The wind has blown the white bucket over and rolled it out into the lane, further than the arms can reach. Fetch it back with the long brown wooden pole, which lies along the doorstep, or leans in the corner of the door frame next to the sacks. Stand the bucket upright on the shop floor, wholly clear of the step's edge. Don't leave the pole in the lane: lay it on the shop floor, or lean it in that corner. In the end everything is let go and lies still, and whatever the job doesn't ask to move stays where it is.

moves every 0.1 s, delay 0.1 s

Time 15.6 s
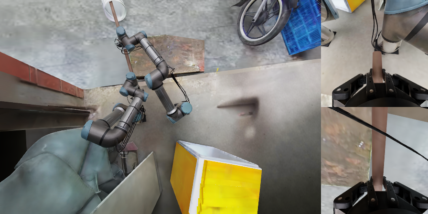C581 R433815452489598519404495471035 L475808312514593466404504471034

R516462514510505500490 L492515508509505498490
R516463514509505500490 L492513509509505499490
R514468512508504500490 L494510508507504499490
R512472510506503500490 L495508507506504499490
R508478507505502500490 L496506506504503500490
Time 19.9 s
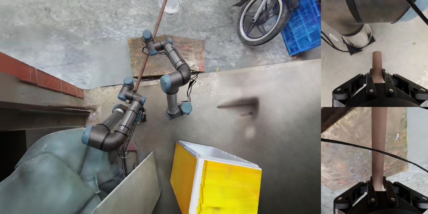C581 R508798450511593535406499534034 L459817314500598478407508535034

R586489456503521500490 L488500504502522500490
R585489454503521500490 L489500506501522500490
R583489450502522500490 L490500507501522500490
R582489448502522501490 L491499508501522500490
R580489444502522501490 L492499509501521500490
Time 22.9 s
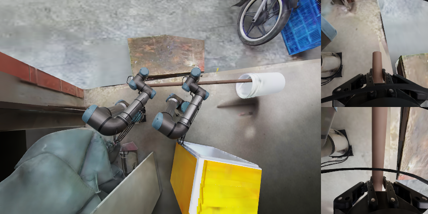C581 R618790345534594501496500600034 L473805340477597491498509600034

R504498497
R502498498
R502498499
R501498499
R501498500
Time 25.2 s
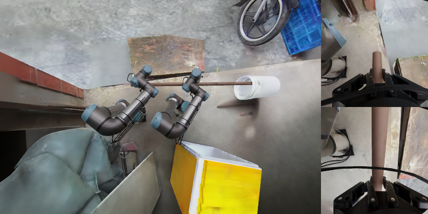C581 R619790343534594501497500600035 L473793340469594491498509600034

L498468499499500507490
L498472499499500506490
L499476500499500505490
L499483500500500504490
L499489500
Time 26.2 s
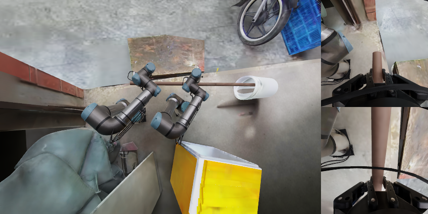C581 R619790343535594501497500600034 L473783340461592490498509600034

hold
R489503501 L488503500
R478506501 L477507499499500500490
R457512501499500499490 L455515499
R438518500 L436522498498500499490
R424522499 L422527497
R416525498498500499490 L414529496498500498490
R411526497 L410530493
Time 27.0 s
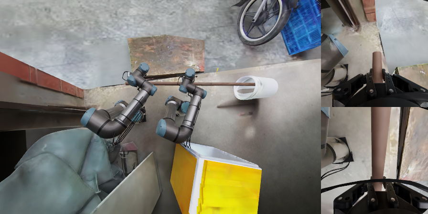C581 R606793345535594501497500600034 L459787341462592490497510599034

R409527495 L408530491
R408526494498499499490 L407529489
R408527493 L407528487499499500490
R408528491 L407528484
R408528490499498499490 L407528482499498500490
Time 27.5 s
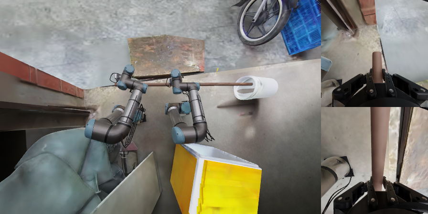C581 R579800344536593500497501600034 L432796339463592489497511599034

R409530489 L409529478500497500490
R410531489501497500490 L410530475501497500490
R416534490501496500490 L417534469502496500490
R421538491502495500490 L423537465502495500490
R431541493503493500490 L433541460503493501490
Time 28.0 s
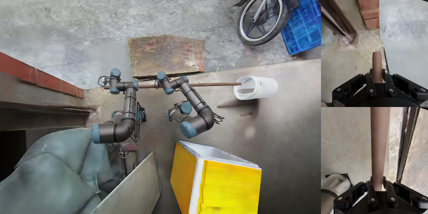C581 R551809343536593502494500600034 L405805334464593488494510599034

R438544495504492500490 L442544456504492501490
R449545497504492500490 L454546458504492501490
R458546498503493500490 L463546460504493500490
R471543498502495500490 L475543470503495500490
R481539498501496500490 L484539478502496500490
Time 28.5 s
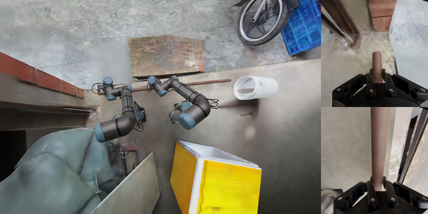C581 R533821342535593509487496599034 L388818322464593489487506599034

R490532497 L491531486
R495526498 L496524492
R498518498500499499531 L498516495500500499530
R500512498500500499531 L499510497500500499530
R501507497499500499531 L500506498500500499530
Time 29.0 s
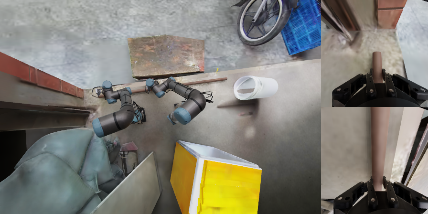C581 R530830343535593511484494599034 L384827318464593490484504599034

R501504497499500499531 L500504499499500500530
R501503497499500500528 L500502499500500500523
R501503497499500500511 L500501499500500500507
R501503497
R501503497
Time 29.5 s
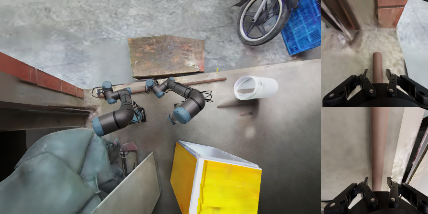C581 R529831343535593512484494599065 L384828318464593490484505599064

R502503497
R502503497
R501502497
R501501498
hold
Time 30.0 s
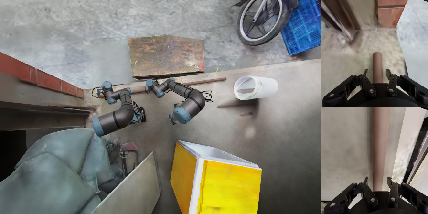C581 R530831342535593511484494599065 L384828318465593490484505599064

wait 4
R499490499 L501490501
R498480499 L501479502
R496458499 L503458504
R494440499 L503441507
R512432502499497498500 L504427508
R531429505498494497500 L505419508
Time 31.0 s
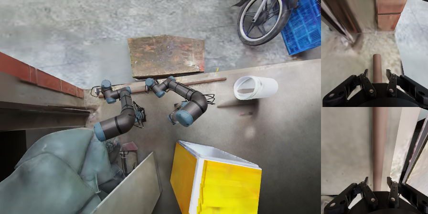C581 R529823342535593510484495599065 L385820318465593490484505599064

R559440511497489495500 L505422507
R581452515496486493500 L505427506
R597463517495483491522 L504440505
R606471517494482490522 L503451504
R611474517493481488522 L502466503
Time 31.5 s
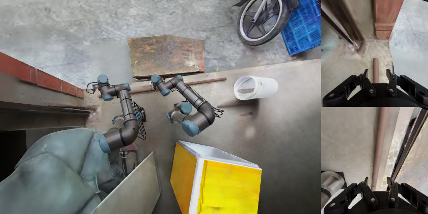C581 R547806345539591511473500596065 L386798320465593490484505599064

R613475516492481487522 L501479502
R614475515491481485511 L501488501
R614474514490481484500 L500494501
R614474513489481483500 L500496501
R614473512488481482500 L500498501
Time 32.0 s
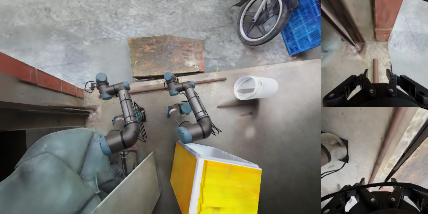C581 R581799350549586512455513588087 L387791321465593490484505599064

R615473511486482481500
R615472510485483480500
R616472509484484480500
R616472507483485480500
R616474505481487480500
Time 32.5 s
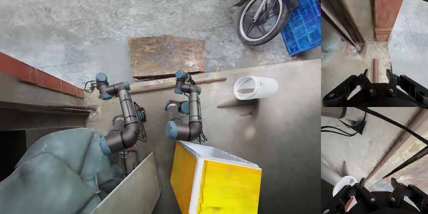C581 R615791354562577511443535575087 L387791321465593490484505599064

R617475502480488480500
R617477499479490480500
R617478496479491479500
R617480493478492479500
R617481490478492480500
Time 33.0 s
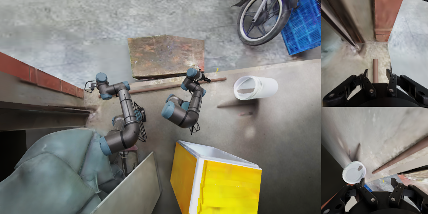C581 R650783355576565506445560558087 L387791321465593490484505599064

R617482488478493480500
R617482486478494481500
R617483484478494481500
R617484482479494481500
R616485480479494481500
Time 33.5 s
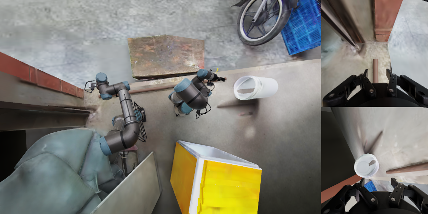C581 R685778351587549499455581537087 L387791321465593490484505599064

R616485479480494481500
R615485476480493482500
R614485475480493482500
R605487475482493483500
R596488476484494484500
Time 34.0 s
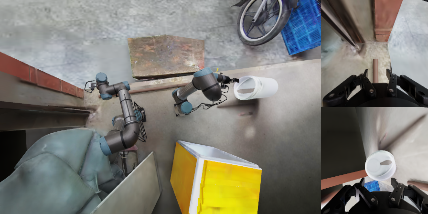C581 R720774345595532497469594516087 L387791321465593490484505599064

R578490480487495487500
R563492483489496489500
R542495488493497493500
R526496493495498496500
R514498496498499498500
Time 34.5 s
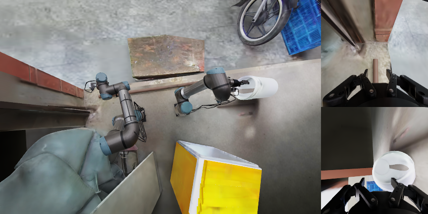C581 R742771339598519499481598502087 L387791321465593490484505599064

R507499498
R503499499
R502499499
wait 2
R510500501
R520501503
R538503507
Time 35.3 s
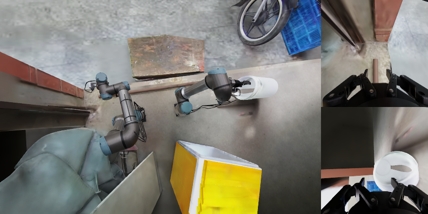C581 R746771339598518499482598501087 L387791321465593490484505599064

R554504510
R563506511
R569507511
R568508508499500500460
R565509506499500500460
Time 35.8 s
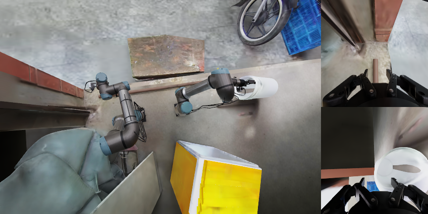C581 R761772341598518499482598501087 L387791321465593490484505599064

R557508504500500500460
R550508502
R539507501500500500470
R531506500500500500486
R521504500500500500460
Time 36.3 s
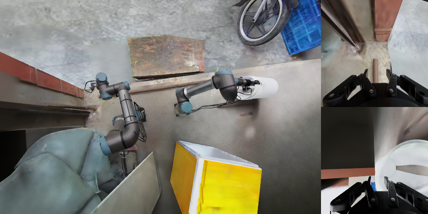C581 R778774342598518499482598500047 L387791321465593490484505599064

R513503500500500500460
R507502500500500500460
R503501500500500500460
R502501500500500500467
R501500500500500500483
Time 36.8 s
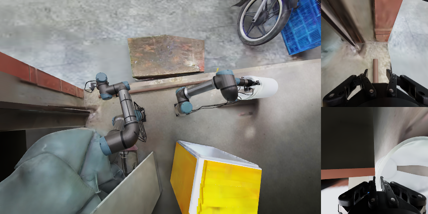C581 R782775342598518499482598500012 L387791321465593490484505599064

R500499500500500499494
R500499500500500499494
hold
hold
hold
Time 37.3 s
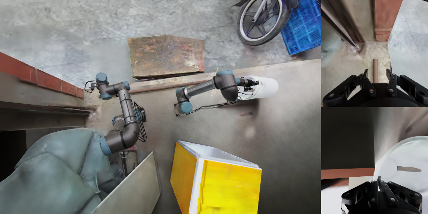C581 R782775342598518499482598500004 L387791321465593490484505599064

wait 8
R498493497500500504496
R497486495499500507496
R494472490499500513496
R491459486499500518496
R488451481499500523496
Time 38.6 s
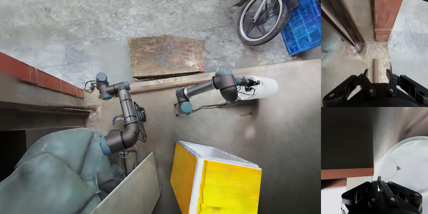C581 R781772341597523499477597500004 L387791321465593490484505599064

R485446477499500526496
R481445473498500529496
R479445470498500530496
R477450468498500532496
R476454467498500532496
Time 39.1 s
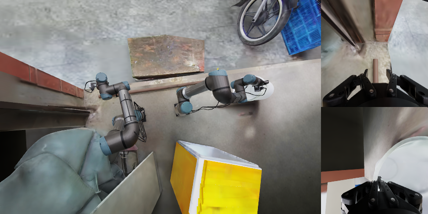C581 R778757334588548498452588498004 L387791321465593490484505599064

R476459467498500533496
R476462467498500533496
R476470468498500533496
R476476468499500533496
R475485468499500533496
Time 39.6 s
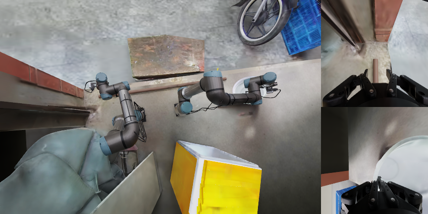C581 R771746325566575497425566497004 L387791321465593490484505599064

R475491468499500533496
R476501469498500533496
R478511471498500533496
R480521473498500533496
R481529476498500533496
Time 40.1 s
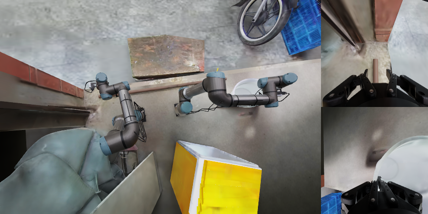C581 R764744315537593496407536496004 L387791321465593490484505599064

R484540481498500533496
R487548485498500533496
R491554490498500530496
R493558494499500528496
R495551497499500520496
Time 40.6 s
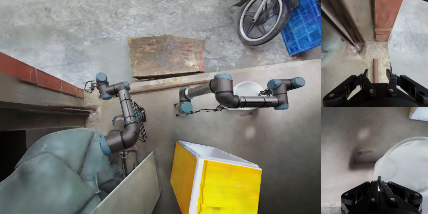C581 R760756310504600494400504496004 L387791321465593490484505599064

R497543498500500513496
R498531499500500508496
R499523499500500504496
R499516499
R499510500
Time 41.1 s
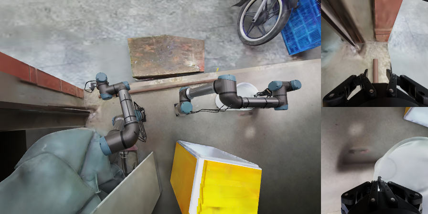C581 R760768309491599494401490496004 L387791321465593490484505599064

R498508500
R498506500
R497506500
R497505500
R498505500
R497505500
R497505500
R497505500
R497505500
R497505500
R497505500
R497505500
R497505500500500502540
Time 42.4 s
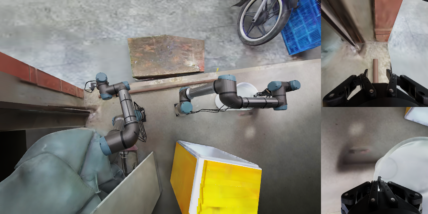C581 R760769309491599494401491496004 L387791321465593490484505599064

R497505500500500502540
R497505500500500502540
R497505500500500502540
R499503500500500501535
R499502500500500501520
